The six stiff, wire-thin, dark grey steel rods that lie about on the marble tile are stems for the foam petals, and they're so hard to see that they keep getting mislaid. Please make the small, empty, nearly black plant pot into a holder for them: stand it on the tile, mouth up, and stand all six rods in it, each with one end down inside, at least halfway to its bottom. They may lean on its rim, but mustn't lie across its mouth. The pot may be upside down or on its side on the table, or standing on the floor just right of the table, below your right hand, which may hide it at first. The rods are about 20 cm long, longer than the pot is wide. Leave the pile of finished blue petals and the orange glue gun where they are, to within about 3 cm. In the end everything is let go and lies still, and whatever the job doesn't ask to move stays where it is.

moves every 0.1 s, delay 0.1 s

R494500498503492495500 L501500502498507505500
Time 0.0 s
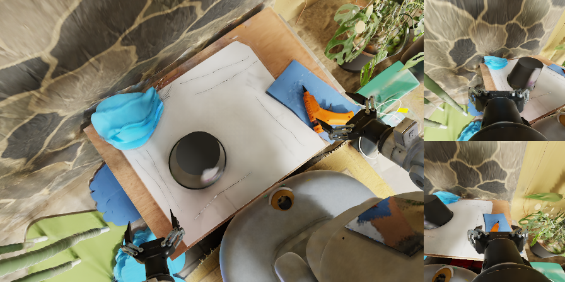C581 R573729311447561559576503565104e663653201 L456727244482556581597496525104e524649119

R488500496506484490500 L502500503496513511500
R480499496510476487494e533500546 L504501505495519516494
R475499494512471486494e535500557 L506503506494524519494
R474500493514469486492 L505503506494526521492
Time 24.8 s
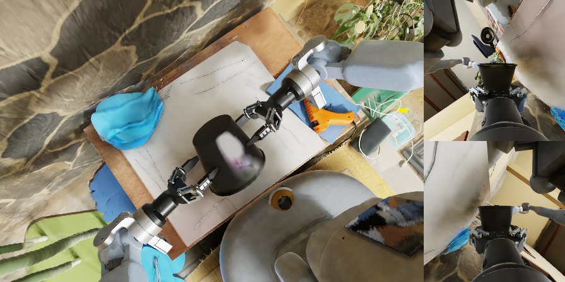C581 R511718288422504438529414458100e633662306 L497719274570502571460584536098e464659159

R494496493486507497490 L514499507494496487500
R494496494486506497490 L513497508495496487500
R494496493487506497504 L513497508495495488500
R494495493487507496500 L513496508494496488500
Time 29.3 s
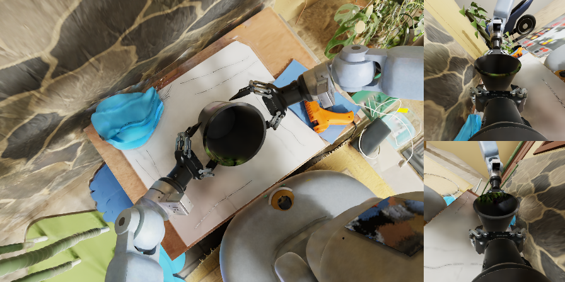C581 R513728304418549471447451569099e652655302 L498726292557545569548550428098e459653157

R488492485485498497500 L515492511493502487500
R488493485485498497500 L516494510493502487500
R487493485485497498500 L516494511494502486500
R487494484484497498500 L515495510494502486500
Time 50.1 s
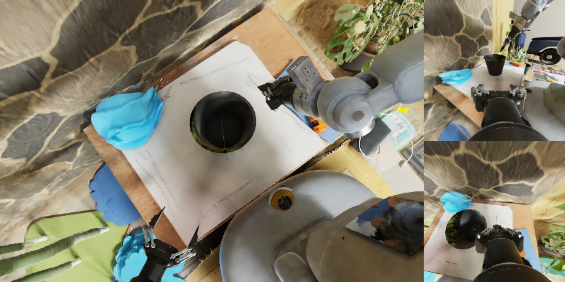C581 R522709318457583536572507569001e629624329 L478725243544538581588498453093e454617137

R460442495508496512500
R457443495509496514500
R454445494510495515500
R455458491512495516500
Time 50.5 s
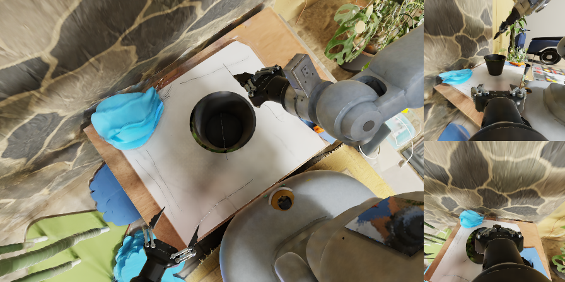C581 R505687316440568543566511575001e623625330 L478725243544538581588498453093e454617137

R453466489513494519500e479523496
R466503484513493518500e489540488
R475530483513494519500
R493560483509496512500
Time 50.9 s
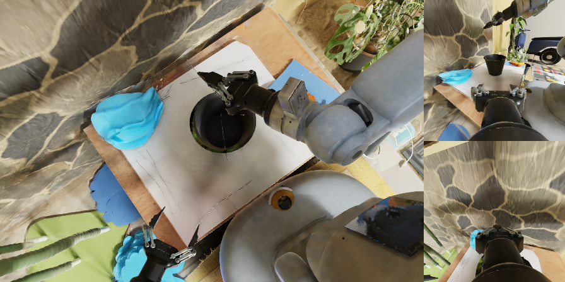C581 R488681310419535547554512583001e617635327 L478725243544538581588498453093e454617137

R502569488507497508500
R504564495504499504500e504539478
R504557499e504532479
R502539502
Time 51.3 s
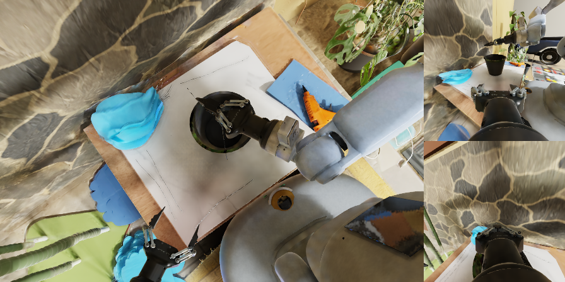C581 R489706306415526546550511586000e616650320 L478725243544538581588498453093e454617137

R501529502
R501515501
R501507500
hold
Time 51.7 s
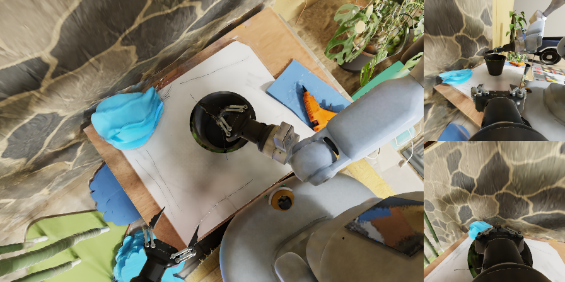C581 R489713307416526547551511585000e616654317 L478725243544538581588498453093e454617137

hold
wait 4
R500498501500499499522
R500497501500499499522
R498491513499491491517
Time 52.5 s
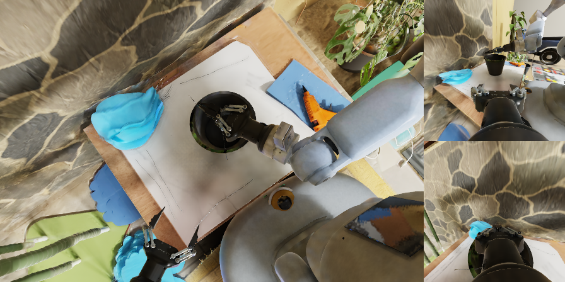C581 R489713307415527546550511586017e617650319 L478725243544538581588498453093e454617137

R496488523499483483505
R494483538501481484500
R492495533500480483500
R495511538501481482500e502463513
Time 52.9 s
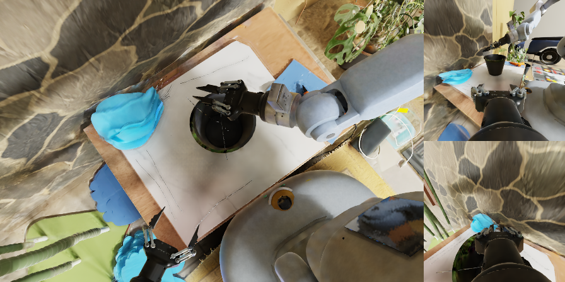C581 R487712317416551520525503597021e620633328 L478725243544538581588498453093e454617137

R495519540502481482500e491473510
R496531540501483482500
R494535539501483482500
R498546534502483482500
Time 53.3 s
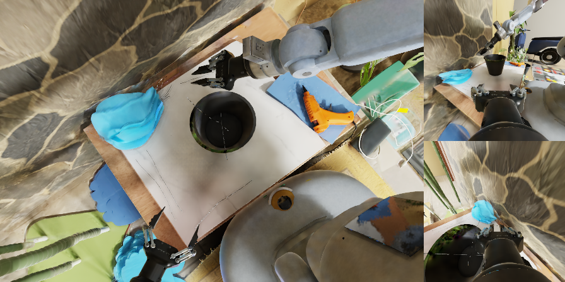C581 R485723328430572495494502600021e612624331 L478725243544538581588498453093e454617137

R499548534502484483500
R501546526501487484500
R500540524502490487500e458517488
R501533517502494493500e475522489
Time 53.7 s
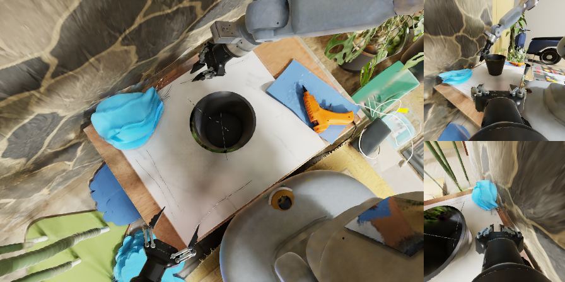C581 R483741336450585482472504596021e594625330 L478725243544538581588498453093e454617137

R501527511
R501514506
R501504502
hold
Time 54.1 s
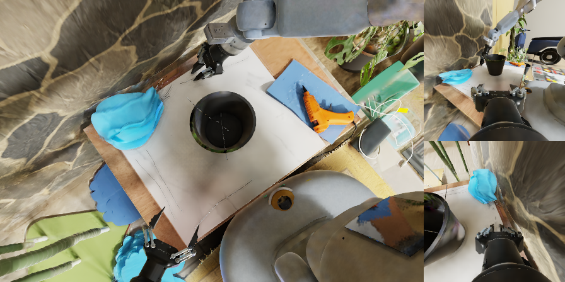C581 R484748338452586482471504596021e588630327 L478725243544538581588498453093e454617137

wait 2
R500502501
R500505500500500499500
R501507500
R501506499
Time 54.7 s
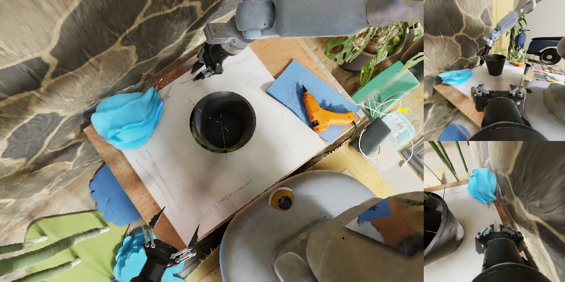C581 R483749338452586482471504596021e588631327 L478725243544538581588498453093e454617137

R501505500
R500505500
R500506500500500500478
R501507500500500500478
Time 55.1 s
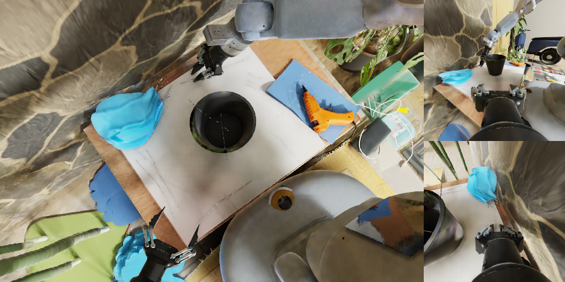C581 R483750338452586482471504596012e587632326 L478725243544538581588498453093e454617137

R502508500500500499488
R503506500
R504499499
R504491499e511497504
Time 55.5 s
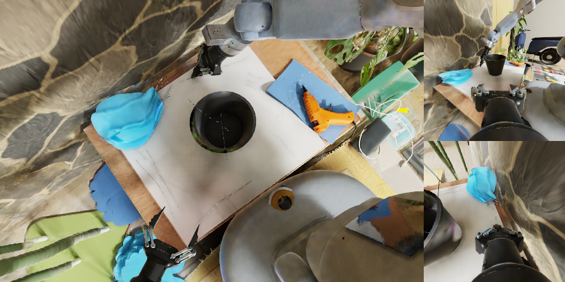C581 R483751338452586482471504596000e587632326 L478725243544538581588498453093e454617137

R504479496e518491508
R499469491
R499469487
R500472486
